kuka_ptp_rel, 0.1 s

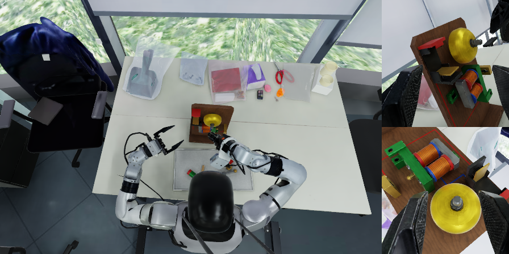R joints -89 -64 46 -40 -16 14 75, 285 -21 254, 61 42 -67, 9 80 59, 45. L joints -10 54 12 -18 -48 -4 -45, 286 122 260, 51 -84 18, -76 -54 -36, 60. Camera -33 51 1038, 41 2 -91, 4 -100 -1

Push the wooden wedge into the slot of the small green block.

R: PTP_REL {A1 -0.71, A2 3.74, A3 3.27, A4 0.45, A5 0.54, A6 0.97, A7 2.66}
R: GRIP(28.8)
L: PTP_REL {A1 -0.02, A2 -0.12, A3 -0.07, A4 0.02, A5 -0.13, A6 0.02, A7 0.03}
L: GRIP(59.5)
